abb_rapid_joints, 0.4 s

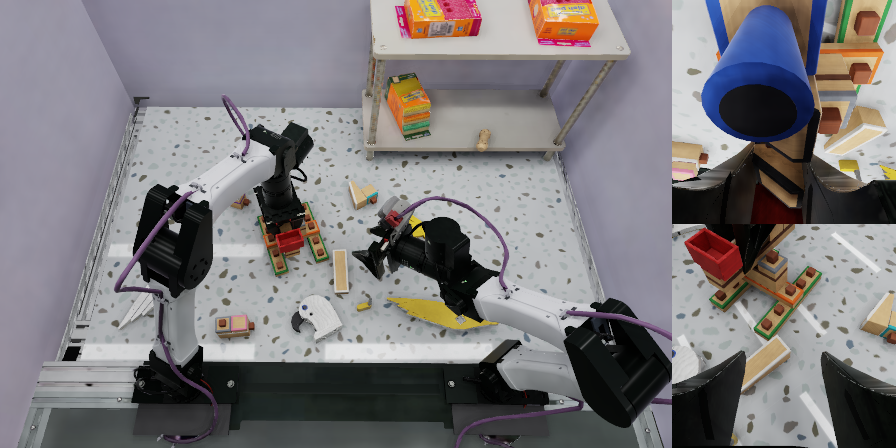R joints 39 69 24 30 -17 -4, 256 -49 138, 55 79 -26, 82 -57 0, 61. L joints -28 114 94 -70 -1 -47, 297 118 90, -1 1 -100, 32 -95 -2, 31. Camera -170 15 961, 49 0 -87, 0 -100 1
T_ROB_R: MoveAbsJ [38.6,68.6,23.6,29.7,-17.0,-4.5], vmax, fine, tool0;
T_ROB_R: g_MoveTo 60.5;
T_ROB_L: MoveAbsJ [-28.3,114.2,93.7,-70.4,-0.7,-47.1], vmax, fine, tool0;
T_ROB_L: g_MoveTo 31.1;

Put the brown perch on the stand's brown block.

T_ROB_R: g_MoveTo 60.1;
T_ROB_L: MoveAbsJ [-28.4,114.5,94.5,-71.0,-0.6,-47.2], vmax, fine, tool0;
T_ROB_L: g_MoveTo 0.0;
